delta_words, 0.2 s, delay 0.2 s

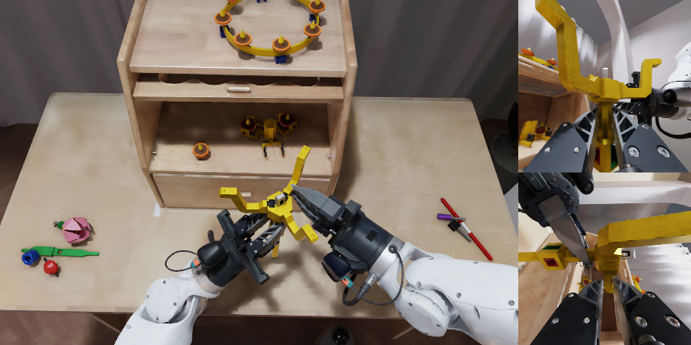R 62 595 327, -77 0 63, 0 -100 1, 14. L 37 630 297, 75 -50 44, 51 0 -86, 18. Camera 861, 0 85 52, 100 0 0

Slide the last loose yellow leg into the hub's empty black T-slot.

R down 3 tipaway 0 close 14 L close 18
